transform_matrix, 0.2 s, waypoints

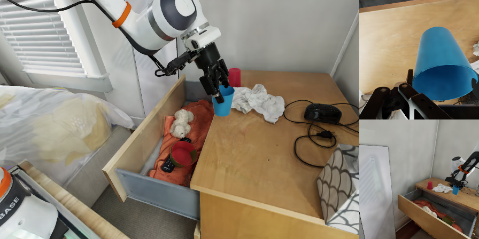R 556 -252 127, 3 -45 -89, 100 5 1, 74. Camera 59 -421 423, 65 47 -59, 53 -85 -9
matrix: -0.036 0.999 0.032 0.556 0.890 0.047 -0.454 -0.252 -0.455 0.012 -0.891 0.127; gripper: 0.074

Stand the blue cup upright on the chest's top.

matrix: -0.056 0.998 0.031 0.577 0.884 0.064 -0.463 -0.276 -0.465 0.001 -0.886 0.110; gripper: 0.034
